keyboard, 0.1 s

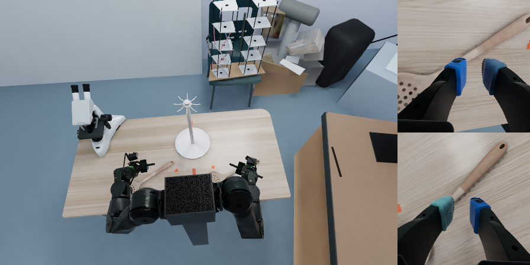R 212 1105 409, 15 84 52, 91 8 -40, 20. L -308 1111 418, 19 93 31, 97 -23 8, 18. Camera 1219, -2 87 49, 100 2 0

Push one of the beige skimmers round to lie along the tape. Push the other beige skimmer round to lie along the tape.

R> d6 f7 k2 e4 j1 x16 L> a15 f2 k5 q1 j1 x16
